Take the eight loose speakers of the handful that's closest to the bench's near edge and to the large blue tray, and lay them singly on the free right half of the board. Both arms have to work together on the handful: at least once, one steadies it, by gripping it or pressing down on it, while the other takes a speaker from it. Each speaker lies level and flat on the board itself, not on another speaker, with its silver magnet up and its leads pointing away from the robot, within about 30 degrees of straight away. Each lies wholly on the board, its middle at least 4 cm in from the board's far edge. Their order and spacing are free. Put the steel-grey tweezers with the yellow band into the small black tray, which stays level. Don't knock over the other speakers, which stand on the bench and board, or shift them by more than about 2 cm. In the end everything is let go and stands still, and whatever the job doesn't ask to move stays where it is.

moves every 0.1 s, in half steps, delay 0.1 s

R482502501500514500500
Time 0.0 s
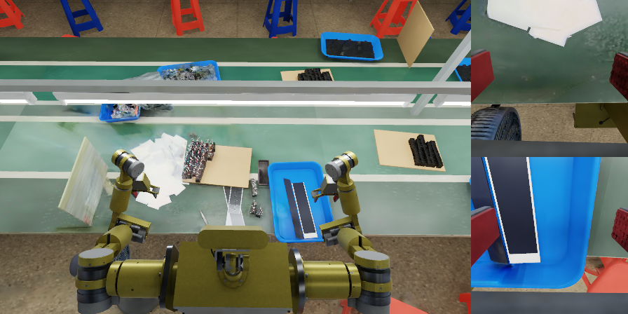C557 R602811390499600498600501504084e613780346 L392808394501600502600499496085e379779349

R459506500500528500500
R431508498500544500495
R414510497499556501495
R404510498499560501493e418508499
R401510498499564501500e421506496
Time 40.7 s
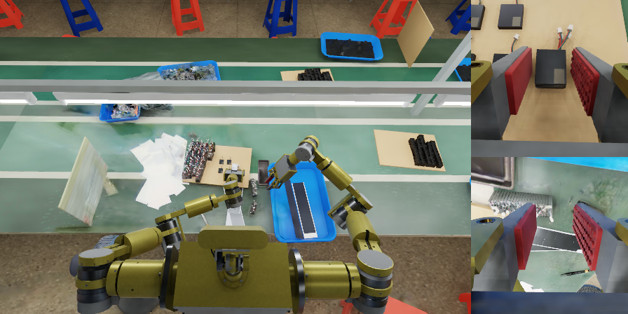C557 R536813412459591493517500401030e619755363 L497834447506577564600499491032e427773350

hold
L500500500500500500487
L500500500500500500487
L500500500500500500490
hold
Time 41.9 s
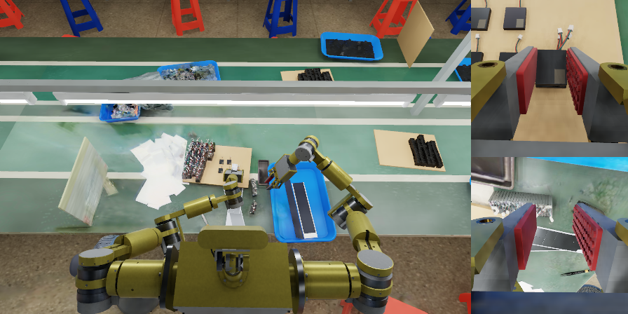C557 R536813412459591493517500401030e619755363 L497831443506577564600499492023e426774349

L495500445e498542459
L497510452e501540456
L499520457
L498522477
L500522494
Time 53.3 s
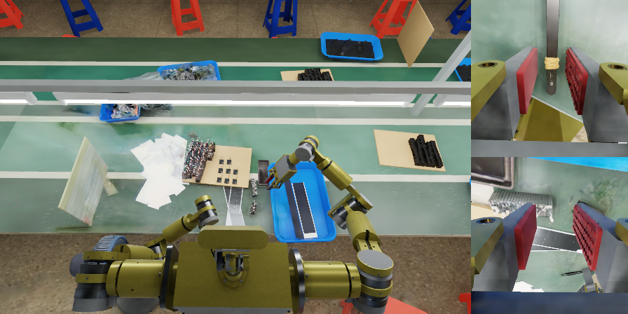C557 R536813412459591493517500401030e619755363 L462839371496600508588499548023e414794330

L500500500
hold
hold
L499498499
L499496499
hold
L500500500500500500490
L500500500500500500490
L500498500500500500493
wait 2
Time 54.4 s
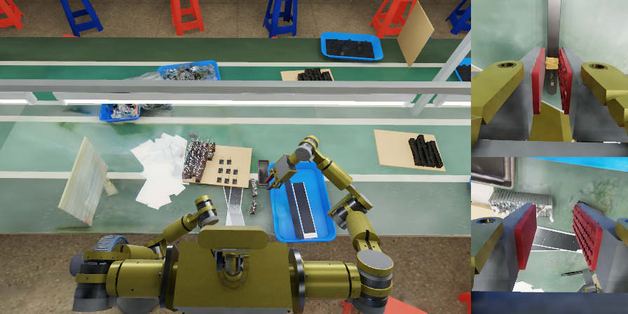C557 R536813412459591493517500401030e619755363 L462839371496600508588500548011e414794330

hold
L500500500500500500495
L500500500500500500495
hold
hold
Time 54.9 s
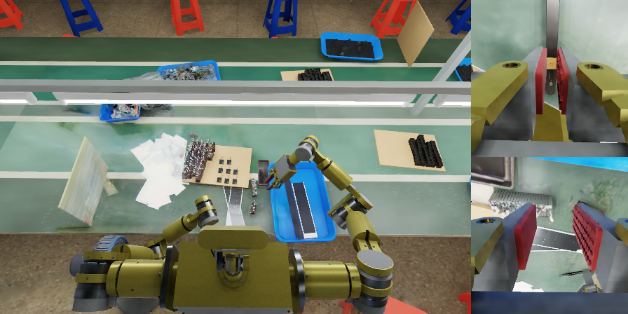C557 R536813412459591493517500401030e619755363 L462839371496600508588500548008e415794330

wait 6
L500488500
L501474501
L508464509500514500500
L512460516500526500500
L520468528500542500500
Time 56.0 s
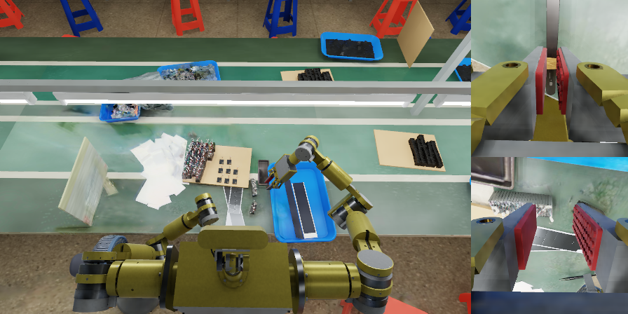C557 R536813412459591493517500401030e619755363 L463833372496600508592500539008e416791335

L527476538500554500500
L528480542501560499500
L528480542501562499500
L528480542501560501500
L528480542501560501500
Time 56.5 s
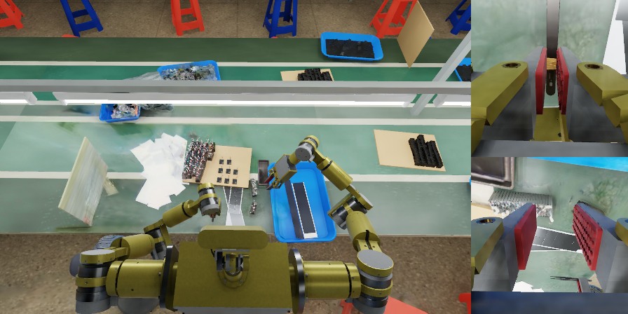C557 R536813412459591493517500401030e618755363 L471828381501600509599500488008e414783346

R480492496 L528480542500562500500
R461484493 L526482544500562500500
R437474490 L526480544503560500500
R421468488 L528480542503562500500
R414464486 L528480542500562500500
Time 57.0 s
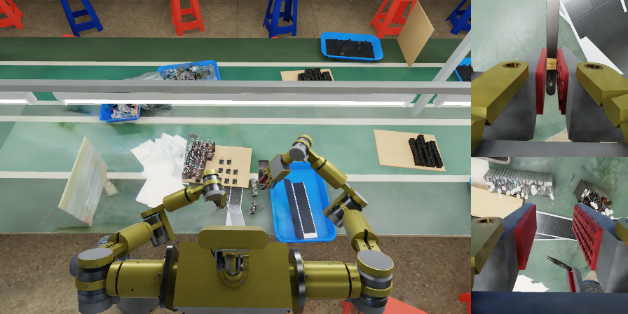C557 R524808410458591493516500401030e611753366 L479823392506600507571500430008e413769358

R413464485 L528480542500560500500
R423478487 L528480542500558500500
R431490487e440500503 L526480541501558501500
R451516491e455514495 L523484534501548501500
R462536491 L517488525500536500500
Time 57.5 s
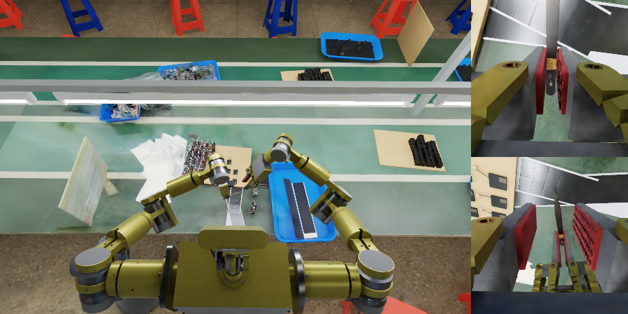C557 R507804408458591494516501401030e598751368 L486819401508600503528501404008e416757365

R476538495 L509492513500518500500
R483532496 L503496503
R493518498 Le506508495
R497504497 Le504508496
hold
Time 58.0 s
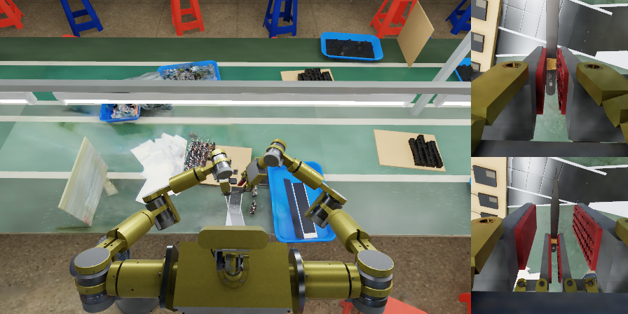C557 R503811407459591493516500401030e594754367 L487818404508600502516501401008e418753366

hold
hold
hold
R496512498
R492520494
R488528492500500500495
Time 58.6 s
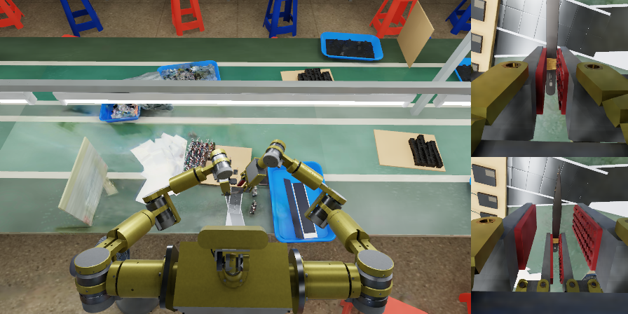C557 R502812407459591493516500401030e594755367 L487818404508600502516501401008e418753366

R486534494500500500495
R489528494500500500495
R492520497
R496510498500498500488
R499502499500498500488e492508497
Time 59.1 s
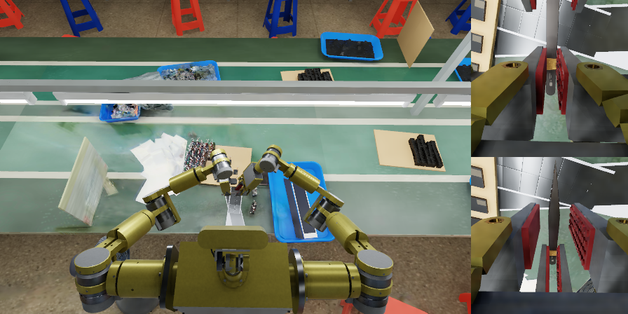C557 R499819406458591494516500401022e592758365 L487818404508600502516501401008e418753366

R500500500500500500493e493508495
hold
hold
hold
R500500500500500500496
hold
